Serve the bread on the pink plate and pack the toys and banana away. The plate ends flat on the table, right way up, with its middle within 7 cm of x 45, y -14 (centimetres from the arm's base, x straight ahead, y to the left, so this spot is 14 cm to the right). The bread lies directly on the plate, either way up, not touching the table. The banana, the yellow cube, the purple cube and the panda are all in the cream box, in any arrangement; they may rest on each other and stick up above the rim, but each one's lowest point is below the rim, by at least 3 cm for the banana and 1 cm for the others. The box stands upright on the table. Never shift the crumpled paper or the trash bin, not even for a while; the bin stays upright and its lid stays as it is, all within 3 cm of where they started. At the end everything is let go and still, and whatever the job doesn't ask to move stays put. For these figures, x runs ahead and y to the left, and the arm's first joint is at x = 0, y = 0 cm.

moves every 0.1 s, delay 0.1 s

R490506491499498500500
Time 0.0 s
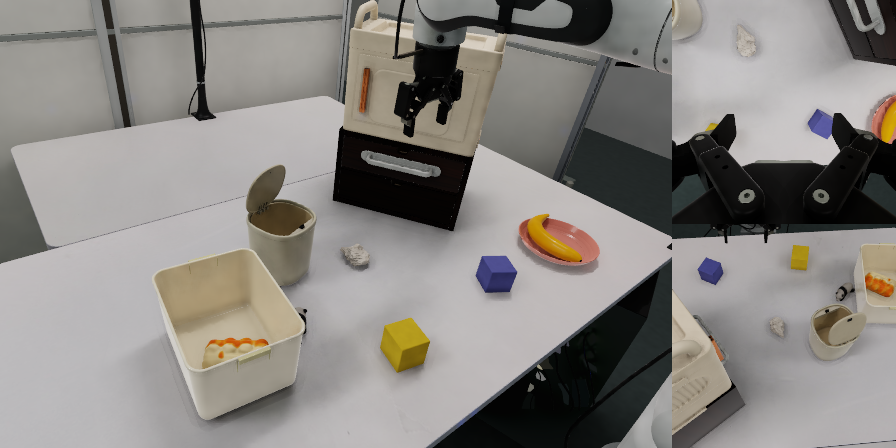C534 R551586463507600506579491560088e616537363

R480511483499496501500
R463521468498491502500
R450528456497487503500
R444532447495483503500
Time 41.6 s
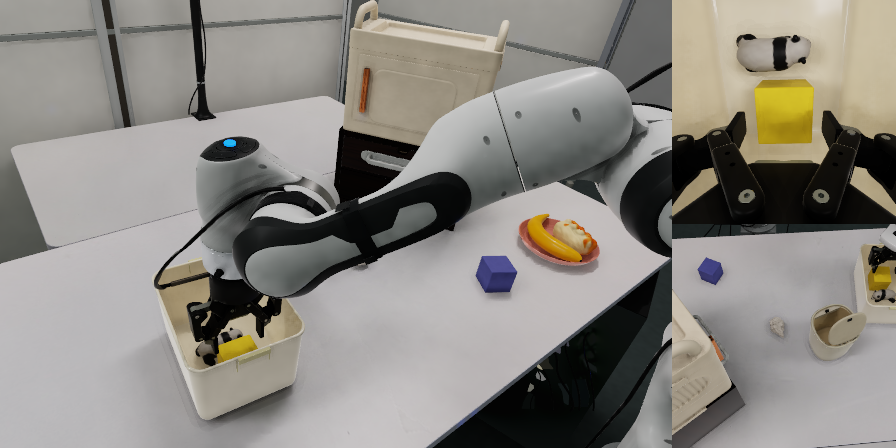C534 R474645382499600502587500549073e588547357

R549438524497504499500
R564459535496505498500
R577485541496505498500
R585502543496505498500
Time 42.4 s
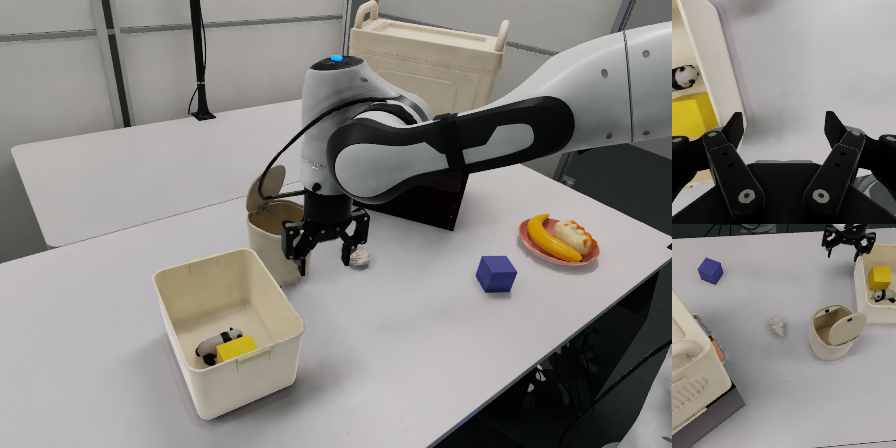C534 R506628407502600502593498537077e611536354

R588513531498505503500
R586512530498506503500
R586513530498506503500
R585512530499506503500
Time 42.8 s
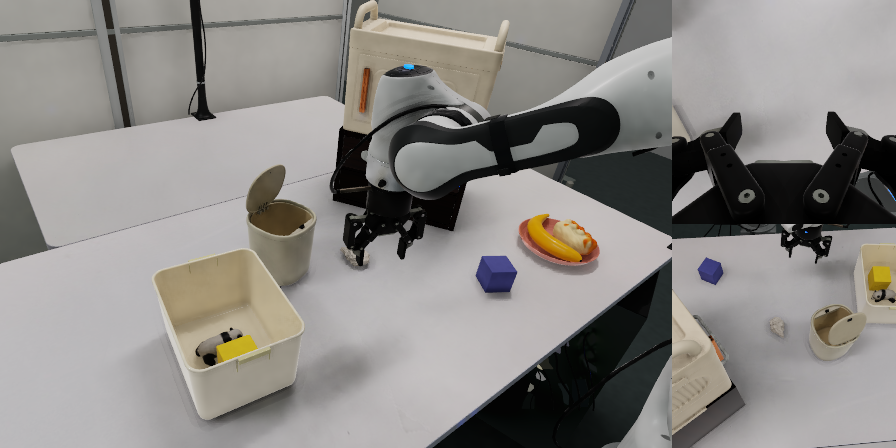C534 R536633421502600501596498528079e624533349

R585513531499505502505
R585513531500505502505
R585513532501504501506
R584513533501504501500
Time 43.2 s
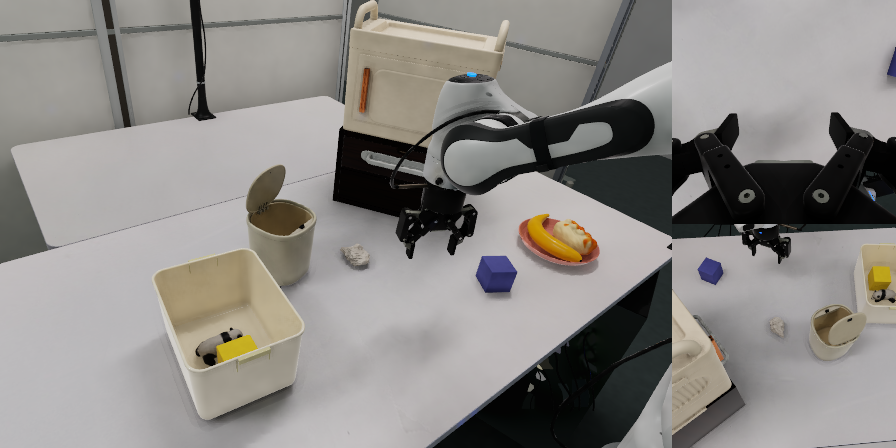C534 R562638433501600499598499519084e633532346

R583514533501503501500
R582516533500503501500
R575518531500502501500
R569519530500502501500
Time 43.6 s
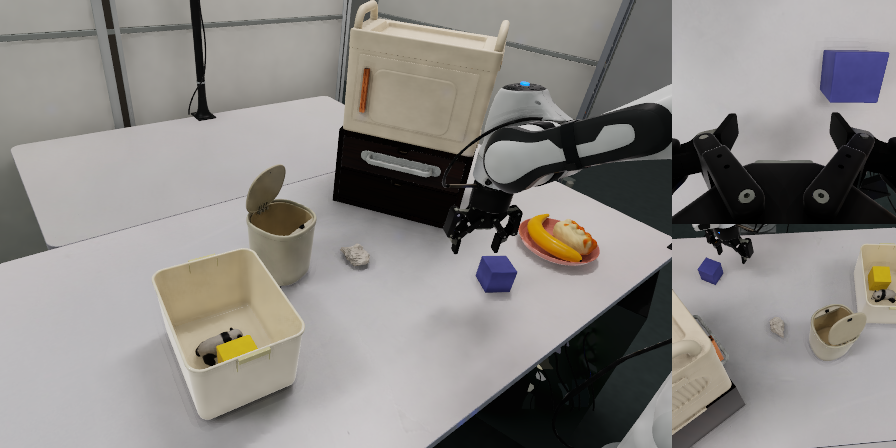C534 R588643445501600499599499513085e637533346

R551520524
R537522519
R520516511
R509511506
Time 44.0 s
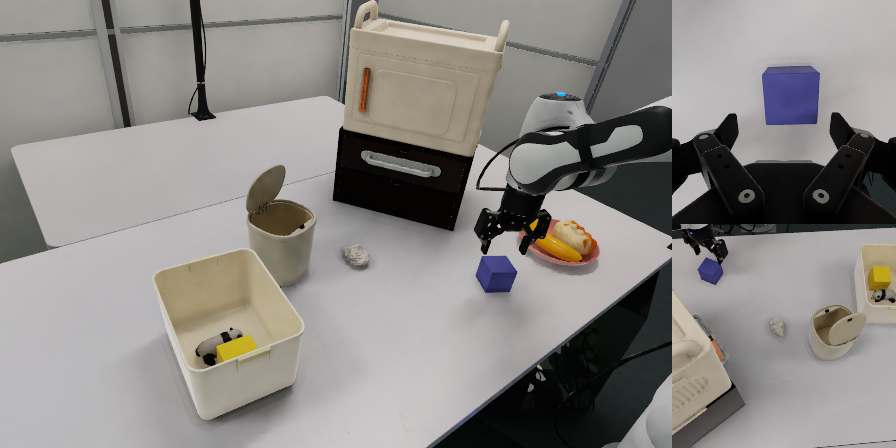C534 R604648451499600500600501509085e638533347

R503505504
R501502503
R501501503
R501500502
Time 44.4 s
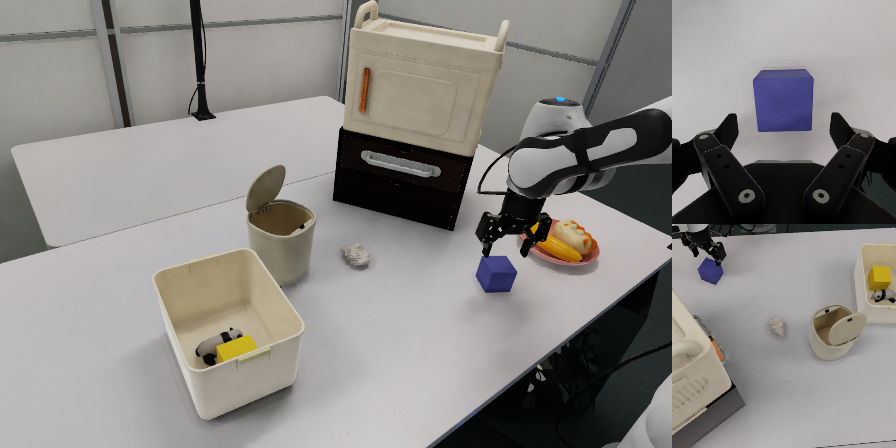C534 R605650452500600500600500510085e637533349

R501500502
R501500502
hold
hold
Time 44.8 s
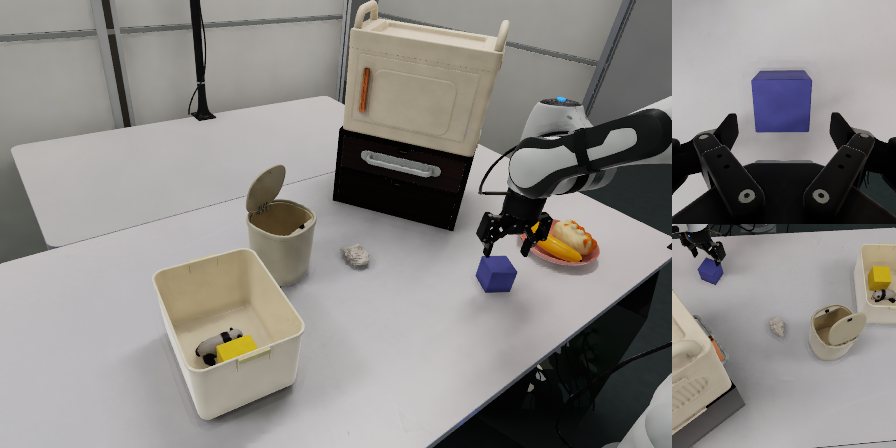C534 R606650452500600500599500512085e637533349

hold
hold
hold
hold
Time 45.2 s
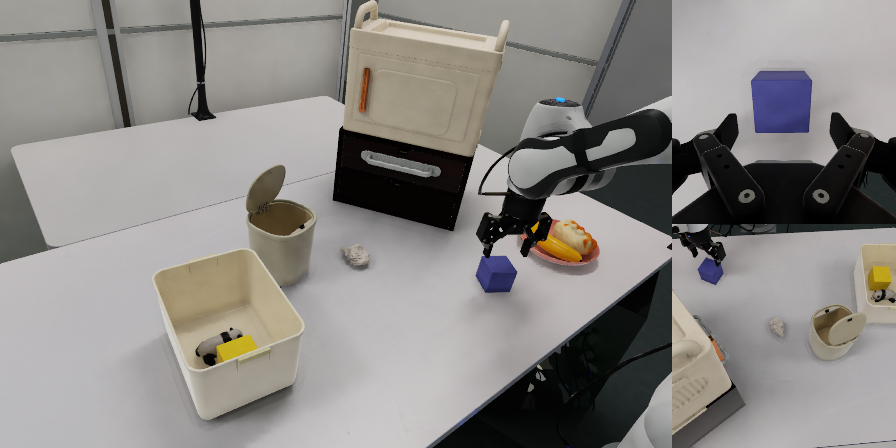C534 R606650452500600500599500512085e637533349

R499510502
R498522502
R499529501
R500534499
R501530497
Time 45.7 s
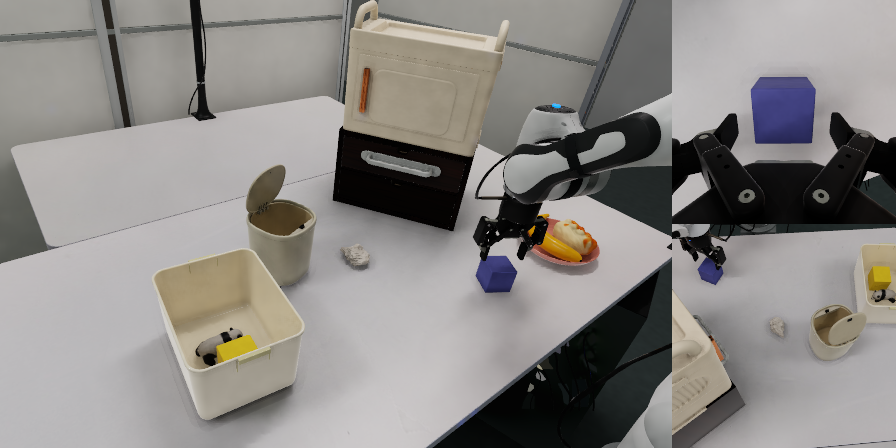C534 R605654454500600500599500512085e635533352

R501523496
R501514496500500501460
R501507496501500501460
R501503495501501501460
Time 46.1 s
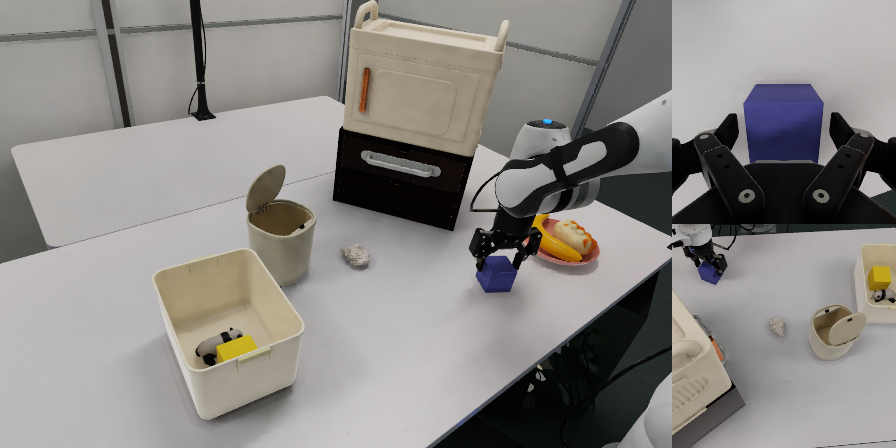C534 R605661454501600500599499512077e632534356

R501501495500501501460
R501501494500501501460
R501501494500500501460
R501487494500500501460
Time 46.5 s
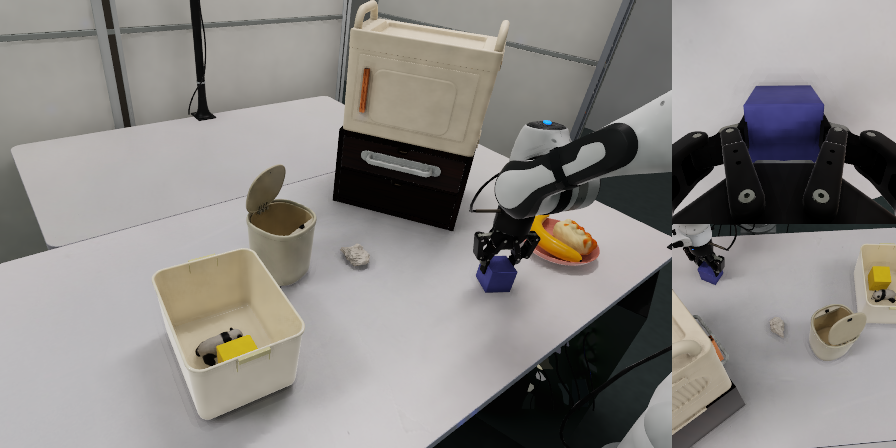C534 R605661454501600500599499512058e632534356

R501472494
R501462494
R501455494
R502464496
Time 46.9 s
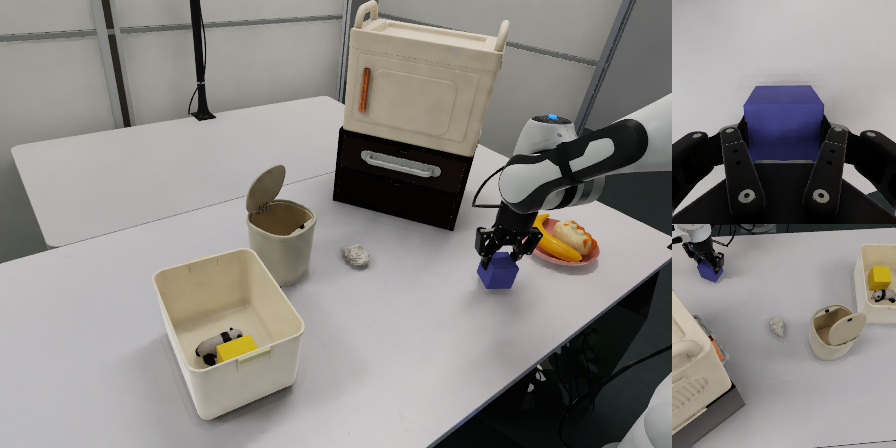C534 R605657454499600500599501512058e634533354

R503475497
R503486497
R503492498499500497490
R503494499499500497490
